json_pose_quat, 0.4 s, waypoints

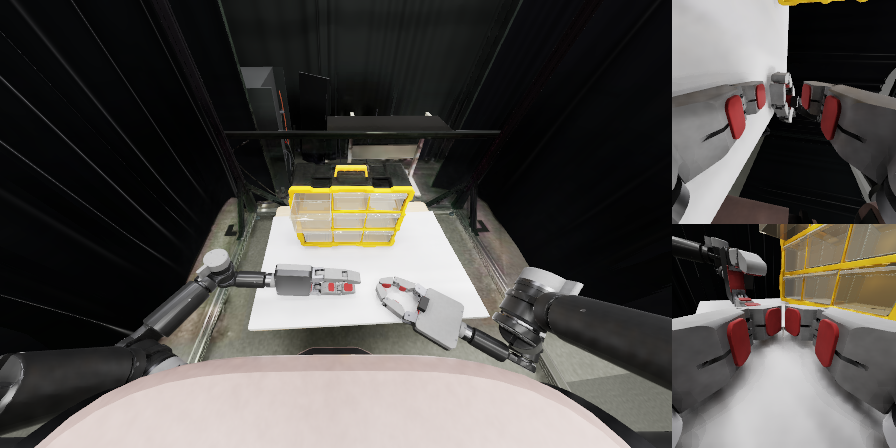R 361 -154 27, 56 83 -5, 83 -56 0, 9. L 350 -71 56, 2 -99 -15, 0 -15 99, 60. Base. Camera 78 -1 673, 66 -1 -75, -1 -100 0
{"right": {"position": [0.361, -0.154, 0.027], "rotation": [0.323, -0.640, -0.342, -0.607], "gripper": 0.009}, "left": {"position": [0.350, -0.071, 0.056], "rotation": [0.651, 0.759, 0.008, 0.008], "gripper": 0.060}, "base": [0.000, 0.000, 0.000]}

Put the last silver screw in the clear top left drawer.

{"right": {"position": [0.360, -0.152, 0.027], "rotation": [0.339, -0.630, -0.359, -0.599]}, "base": [0.000, 0.000, 0.001]}
